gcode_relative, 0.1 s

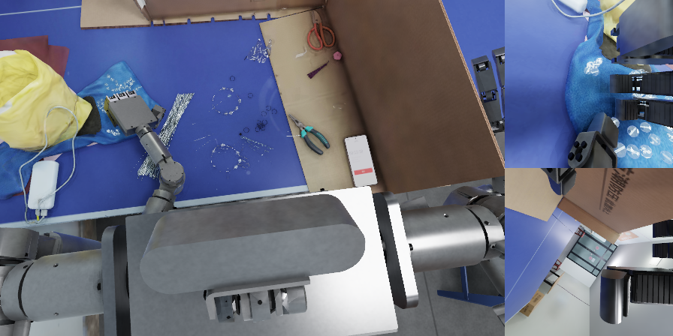R 263 -500 345, 94 0 -34, -34 1 -94, 124, tips -60 -28 152, -103 -170 146, -79 -190 142, -5 -90 64. L 428 350 8, -10 28 -95, 62 77 16, 8, tips -57 97 112, -56 113 112, -29 127 116, -11 105 32. Camera 65 -2 910, 17 -2 -99, -12 -99 0

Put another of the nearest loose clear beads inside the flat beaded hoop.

T2 G91 G1 X-0.2 Y-0.5 Z4.9 A0.0 B0.0 C0.0 S7.7
